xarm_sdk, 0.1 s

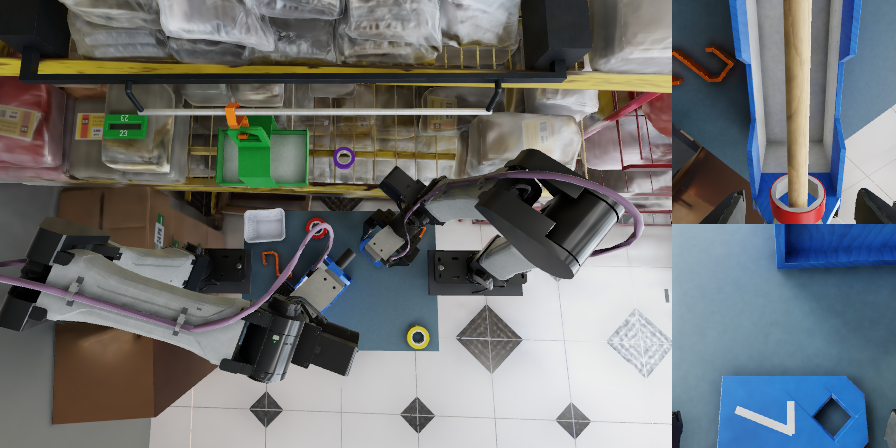R 40 -93 -28, -48 46 -75, 70 72 -1, 84. L -81 76 151, 0 1 -100, -67 -74 -1, 44. Camera 0 -4 775, 13 2 -99, 1 -100 -2
right.set_servo_cartesian([40.4, -92.6, -27.8, -179.6, -41.7, 135.4])
right.set_gripper_position(801)
left.set_servo_cartesian([-80.9, 75.7, 151.5, -179.5, 0.5, -42.0])
left.set_gripper_position(419)

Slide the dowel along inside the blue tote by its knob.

right.set_servo_cartesian([46.9, -94.2, 2.0, -179.6, -41.7, 135.2])
right.set_gripper_position(816)
left.set_servo_cartesian([-82.8, 75.7, 136.4, -180.1, 0.5, -42.0])
left.set_gripper_position(340)
